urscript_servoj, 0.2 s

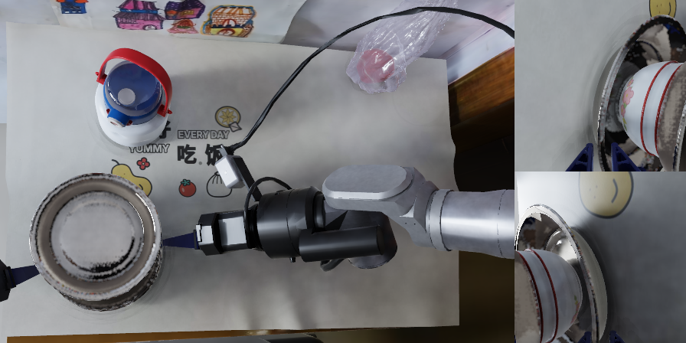R joints -48 -14 102 -53 2 -16 36, 201 130 37, 2 79 -61, 12 -61 -78, 13. L joints 0 38 -5 -41 107 71 142, 170 312 40, 27 -69 -67, 12 -66 74, 14. Camera 158 189 866, 17 -22 -96, -5 -98 22
servoj([-0.8425, -0.2456, 1.7735, -0.9329, 0.0268, -0.2801, 0.6355]) # right
rq_move(222) # right
servoj([-0.0017, 0.6606, -0.0852, -0.7173, 1.8757, 1.2328, 2.4834]) # left
rq_move(221) # left

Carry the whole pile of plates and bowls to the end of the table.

servoj([-0.8647, -0.3618, 1.7702, -1.1115, 0.0308, -0.2274, 0.6284]) # right
rq_move(209) # right
servoj([0.0499, 0.7092, -0.0664, -0.7844, 1.8919, 1.2649, 2.4628]) # left
rq_move(207) # left
